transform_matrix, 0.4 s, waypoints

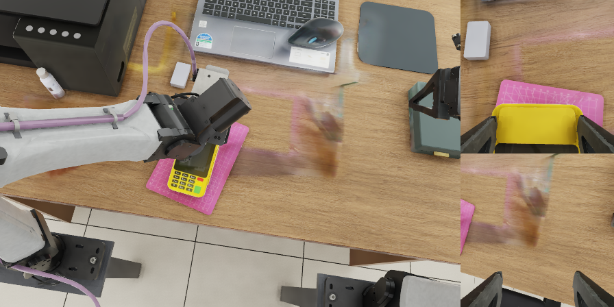R 298 -293 257, 28 27 -92, 15 -96 -24, 53. L 306 64 97, 63 -4 -78, -10 -99 -3, 60. Camera -3 8 714, 35 -1 -94, 14 -99 6
right matrix: 0.949 0.150 0.276 0.298 0.074 -0.960 0.270 -0.293 0.306 -0.236 -0.922 0.257; gripper: 0.053
left matrix: 0.772 -0.096 0.628 0.306 -0.091 -0.995 -0.041 0.064 0.629 -0.026 -0.777 0.097; gripper: 0.060

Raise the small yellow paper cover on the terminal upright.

right gripper: 0.054
left matrix: 0.987 -0.106 0.121 0.297 -0.108 -0.994 0.015 0.069 0.118 -0.027 -0.993 0.103; gripper: 0.057
